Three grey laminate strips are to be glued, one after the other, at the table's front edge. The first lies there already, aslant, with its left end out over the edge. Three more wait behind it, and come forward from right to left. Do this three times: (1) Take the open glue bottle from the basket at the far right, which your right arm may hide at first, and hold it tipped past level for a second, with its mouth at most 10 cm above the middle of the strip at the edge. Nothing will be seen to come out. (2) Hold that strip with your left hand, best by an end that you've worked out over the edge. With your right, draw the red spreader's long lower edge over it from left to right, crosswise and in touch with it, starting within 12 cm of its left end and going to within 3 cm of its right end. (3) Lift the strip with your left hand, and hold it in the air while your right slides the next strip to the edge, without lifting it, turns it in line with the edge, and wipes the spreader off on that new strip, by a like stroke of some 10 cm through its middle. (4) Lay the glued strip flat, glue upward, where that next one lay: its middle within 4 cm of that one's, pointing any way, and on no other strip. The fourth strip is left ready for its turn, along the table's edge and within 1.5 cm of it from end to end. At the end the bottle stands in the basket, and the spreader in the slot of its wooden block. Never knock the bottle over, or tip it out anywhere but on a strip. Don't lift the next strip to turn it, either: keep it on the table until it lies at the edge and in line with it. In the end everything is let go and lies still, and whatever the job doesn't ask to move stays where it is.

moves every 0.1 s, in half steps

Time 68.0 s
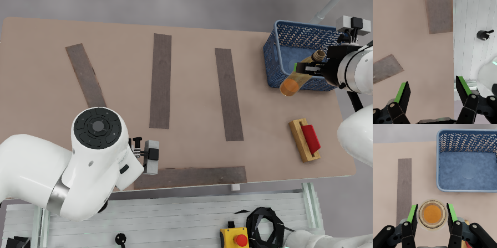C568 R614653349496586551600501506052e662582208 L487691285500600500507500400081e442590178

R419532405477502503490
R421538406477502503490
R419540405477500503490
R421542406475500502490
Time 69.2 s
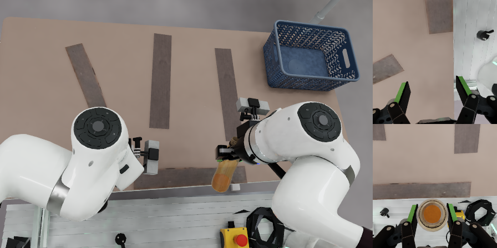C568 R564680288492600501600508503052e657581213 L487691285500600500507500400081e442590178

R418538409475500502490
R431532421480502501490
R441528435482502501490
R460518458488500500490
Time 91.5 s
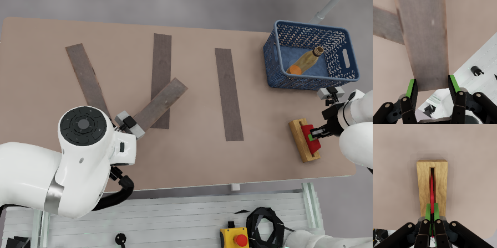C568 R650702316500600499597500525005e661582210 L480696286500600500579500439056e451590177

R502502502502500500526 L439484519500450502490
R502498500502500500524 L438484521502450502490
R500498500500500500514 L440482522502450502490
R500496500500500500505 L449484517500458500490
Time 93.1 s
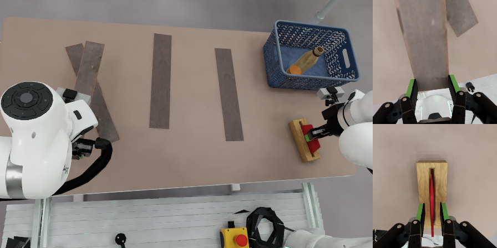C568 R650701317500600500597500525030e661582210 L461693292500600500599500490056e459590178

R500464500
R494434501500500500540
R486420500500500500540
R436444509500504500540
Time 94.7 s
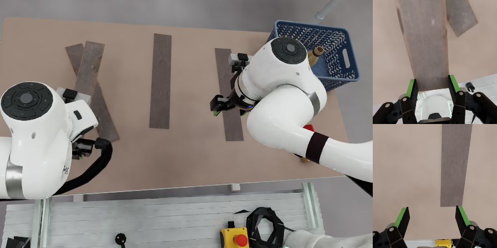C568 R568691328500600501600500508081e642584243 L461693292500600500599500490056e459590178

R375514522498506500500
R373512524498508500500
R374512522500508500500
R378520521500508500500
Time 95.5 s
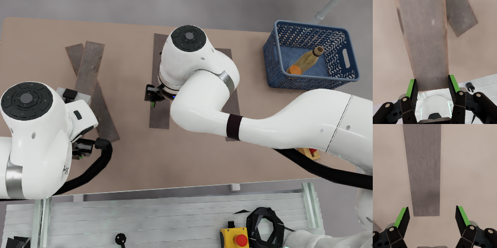C568 R524703335500600500600500500081e618605267 L461693292500600500599500490056e459590178

R473530506
R487514504
R493506503
hold
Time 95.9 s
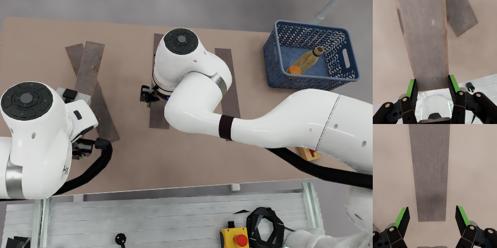C568 R522706336500600500600500500081e616607269 L461693292500600500599500490056e459590178

hold
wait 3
R498518500
R496534499
R496548497
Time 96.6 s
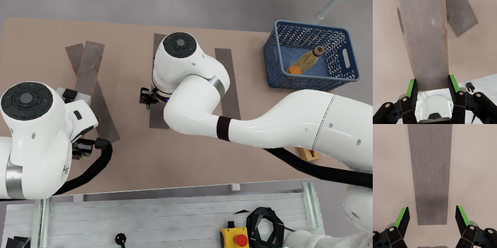C568 R522710335500600500600500500081e616608270 L461693292500600500599500490056e459590178

R496548497
R498534500
R498524502
R500510502500500500493
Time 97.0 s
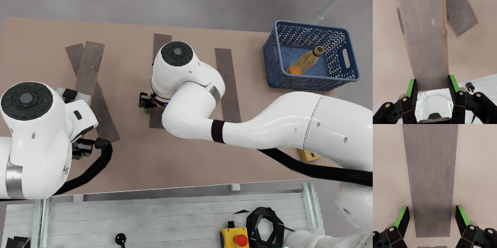C568 R521717335500600500600500500080e614611271 L461693292500600500599500490056e459590178

R500504500500500500493
R500502500500500500488
R502504500498500500494
R500504500498500500489
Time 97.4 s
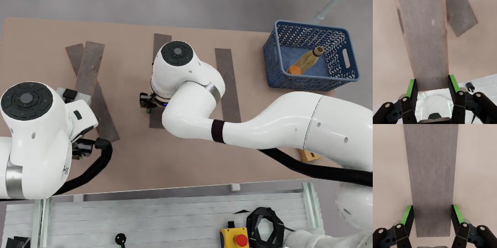C568 R521716335500600500600500499067e614610271 L461693292500600500599500490056e459590178

R500502498498500500494
R500500498498500500460
R500500498500500500460
R500500498500500500460
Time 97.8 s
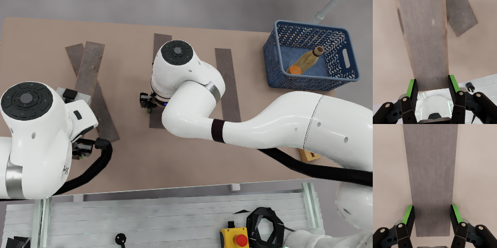C568 R521716335500600500600500499064e614610271 L461693292500600500599500490056e459590178

R500500498500500500460
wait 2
R500494498498500500490
R500488500496500499490
R512488490496496499490
R521494479496494499490
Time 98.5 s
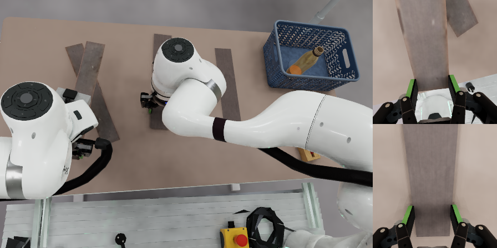C568 R523715334501600498600499501064e615609270 L461693292500600500599500490056e459590178

R538500461498492500490
R547498454500488502490
R556496448500484502490
R558496448498484502490
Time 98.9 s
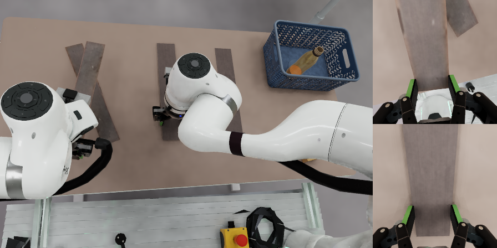C568 R533715324501600497599499510064e622600264 L461693292500600500599500490056e459590178

R556498448498482502490
R556500448500480502490
R558500446500476502490
R558498448498474500490
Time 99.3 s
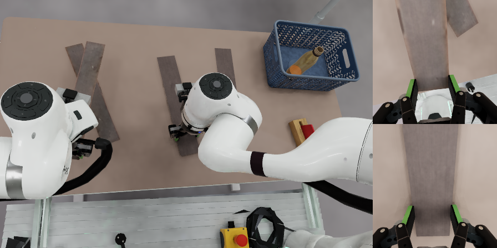C568 R545715313501600497596499527064e630592255 L461693292500600500599500490056e459590178

R560498452498474500490
R560498452500472502490
R560500450500466502490
R560498452500464502490
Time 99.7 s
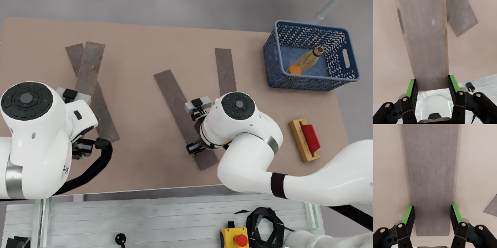C568 R558715303502600497587499549064e637586244 L461693292500600500599500490056e459590178

R559496456498460500490
R561498456498454500490
R555498457498450502490
R548500463500450502490
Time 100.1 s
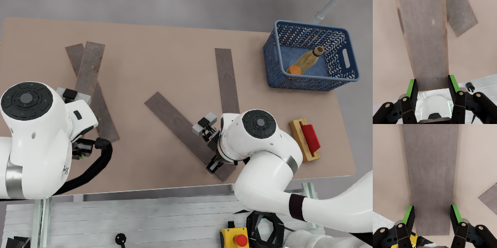C568 R570714294504600497565500576064e642582233 L461693292500600500599500490056e459590178

R535500471500452502490
R524500475500452500490
R511498481498456500490
R504498486500460500490
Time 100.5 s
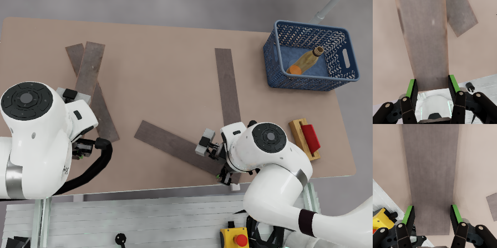C568 R575715289505600498535500594064e645581227 L461693292500600500599500490056e459590178

R494498487500464500490
R490498488500466500490
R483498489500468500490
R479498491500472500490
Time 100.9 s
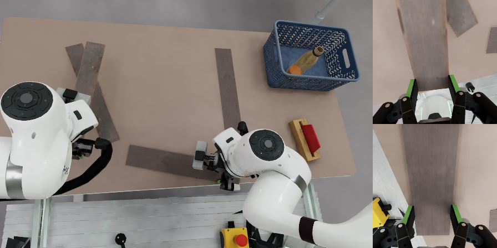C568 R572714286506600499511500599064e646581226 L461693292500600500599500490056e459590178

R471498490500476498490
R467500489500478498490
R467500491498482498490
R471500492498486500490
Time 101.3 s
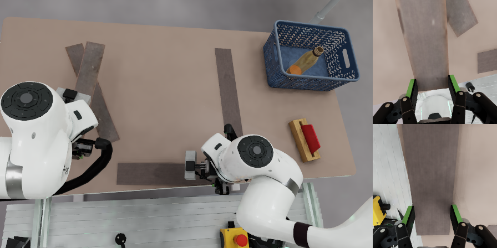C568 R566714284506600500496500600064e644581228 L461693292500600500599500490056e459590178

R477500495500490498490
R483502493500492498490
R490502497500496498517
R496502499500498500517
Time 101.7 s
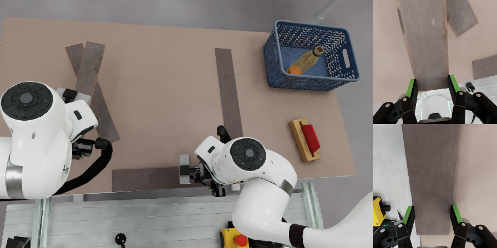C568 R564715283507600500492500600067e642582229 L461693292500600500599500490056e459590178

R498500502500498500517
R498500502500498500511
hold
hold
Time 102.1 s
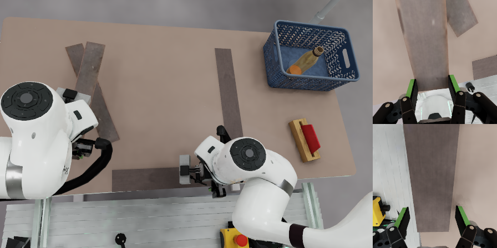C568 R563715283507600501491500600080e643582229 L461693292500600500599500490056e459590178

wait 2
R500482502
R502464500
R521438505500510500460
R541428510500518500460
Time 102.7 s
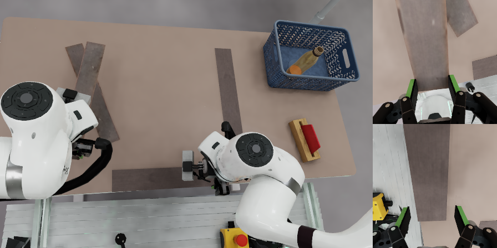C568 R566706284507600501496499600073e646581224 L461693292500600500599500490056e459590178

R579440528500534502460
R604458535500546502462
R619470542502550502472
R612466538502548502483
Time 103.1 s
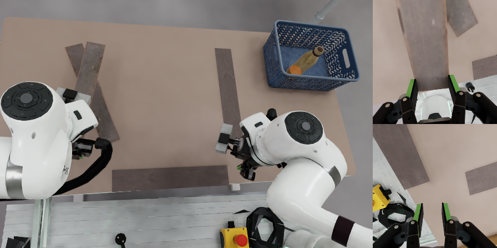C568 R587697293506600500530499595033e655581211 L461693292500600500599500490056e459590178

R610464536501548504493
R614466539501550504500
R614468539502550502500
R612468538500550502500
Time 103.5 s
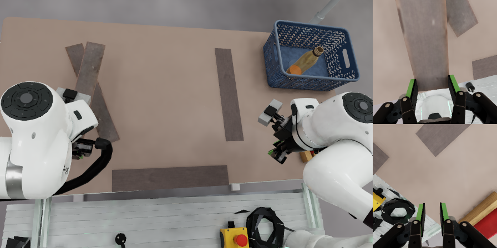C568 R611690302503600499564499577029e660584201 L461693292500600500599500490056e459590178

R613468541500550502500
R613468541502548502500
R609482540502548500500
R606496538502548502500
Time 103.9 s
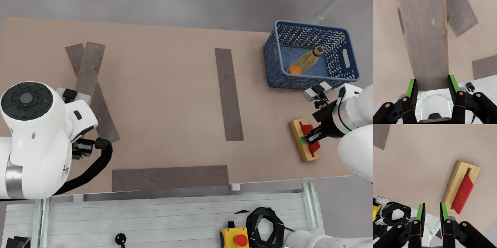C568 R635685311501600499588499548029e658584198 L461693292500600500599500490056e459590178

R590514533500540502500
R572520531502534502500
R545520521502524500500
R532516515502514500500
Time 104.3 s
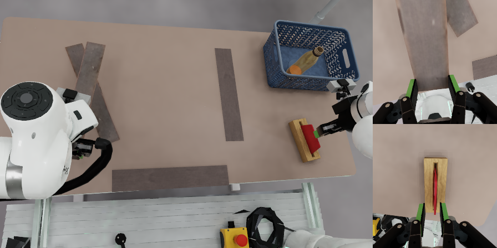C568 R649688316500600500596500527029e656583203 L461693292500600500599500490056e459590178

R511508506500506500500
R502502502
hold
hold
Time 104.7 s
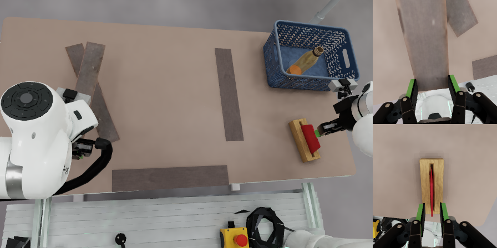C568 R650689317500600500597500525029e656583204 L461693292500600500599500490056e459590178

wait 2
R498516498
R498534498
R498548502
R499550506
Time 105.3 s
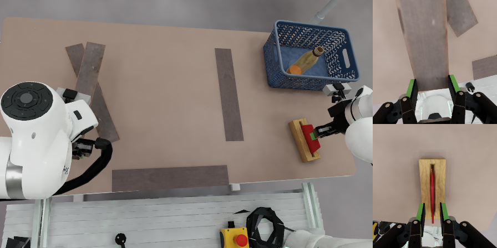C568 R650696316500600499597500526029e656582206 L461693292500600500599500490056e459590178

R499540504502502500470
R500534502502502500470
R498518502500500500473
R497506504500500500483
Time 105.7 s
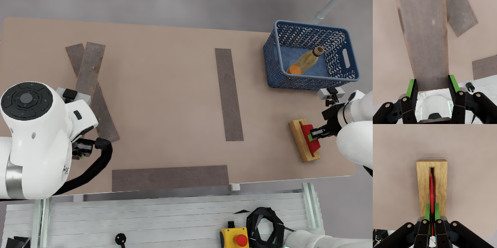C568 R650701316500600500597500525005e656582210 L461693292500600500599500490056e459590178

R499500504500500500494
hold
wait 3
R500480502
R500460502
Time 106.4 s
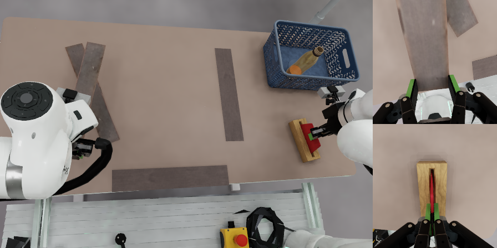C568 R650699317500600500597500525004e656582209 L461693292500600500599500490056e459590178

R491428495
R484412488
R431442474500504502496
R386480461499506506496
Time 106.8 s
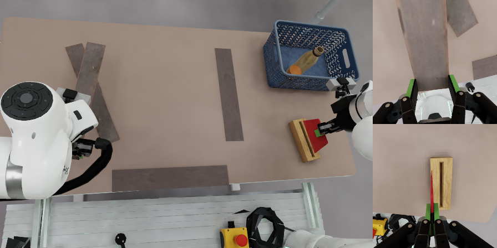C568 R641686314499600500597501523004e657584200 L461693292500600500599500490056e459590178

R365510454499506506496
R375506458499506506496
R377502460499506504496
R371504459499506504496
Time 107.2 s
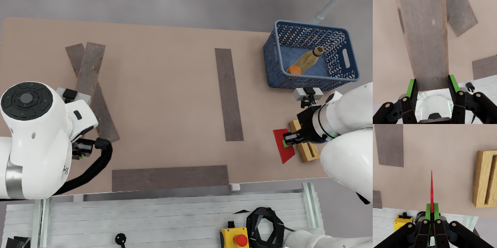C568 R613687304496600499598504520004e657584199 L461693292500600500599500490056e459590178

R370504461499506506496
R374506461499506506496
R374506461499506504496
R371506459499508504496
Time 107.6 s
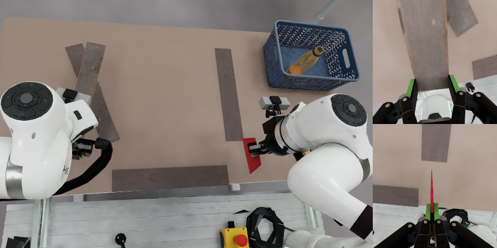C568 R586688296493600499599508515004e655583203 L461693292500600500599500490056e459590178

R370504461499508506496
R372504461499506506496
R372504461499506506496
R372506461497506504496
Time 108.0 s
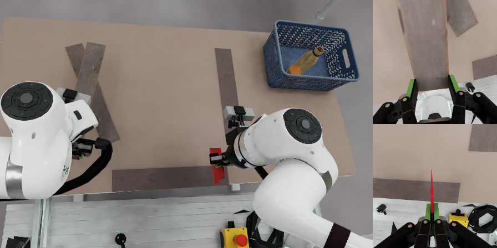C568 R559689287488599498599512511004e649582212 L461693292500600500599500490056e459590178

R372510465499506504496
R373516467499506504496
R384530477
R397540487
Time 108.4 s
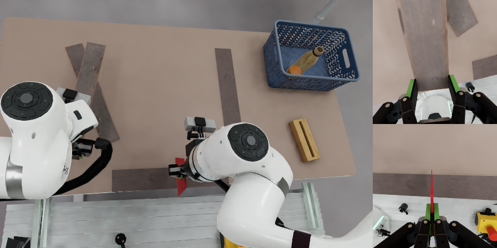C568 R534694279486599498599514508004e640582228 L461693292500600500599500490056e459590178

R417540500
R433534500
R462524498
R478520497
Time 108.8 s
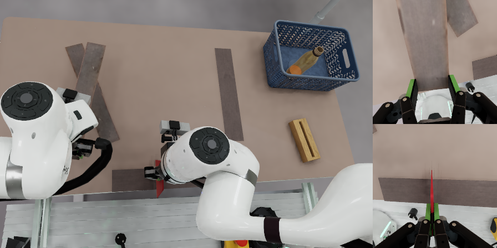C568 R522701279486599498599514508004e633587244 L461693292500600500599500490056e459590178

R495518503
R498516502
R498510500
hold
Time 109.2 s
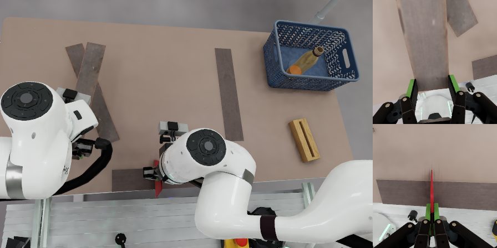C568 R521703279486599498599514508004e632587245 L461693292500600500599500490056e459590178

R514502502
R526502502
R544504504
R548502503
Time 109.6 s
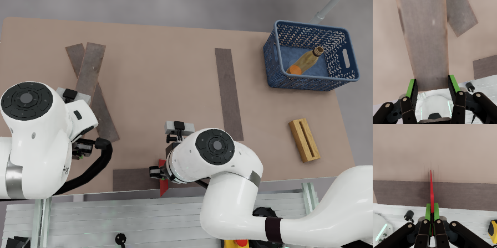C568 R527703280486599498599514507004e634586241 L461693292500600500599500490056e459590178

R548502501
R549502499
R548502501
R548502503
